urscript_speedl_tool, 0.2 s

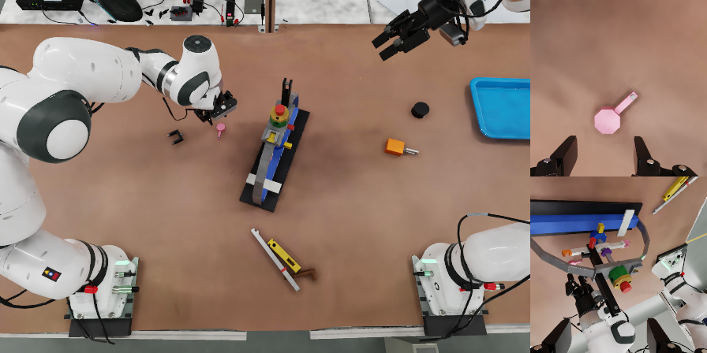R 283 618 575, -76 59 -27, -1 -42 -91, 69. L -170 976 600, 0 100 0, -80 0 -60, 54. Camera 1046, 0 93 36, 100 0 0

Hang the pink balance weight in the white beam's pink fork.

speedl(in_tool([0.000, 0.000, 0.000, 0.00, 0.00, 0.00]), a=5) # right
rq_move(53) # right
speedl(in_tool([0.000, -0.003, 0.044, 0.00, 0.00, 0.00]), a=5) # left
rq_move(98) # left
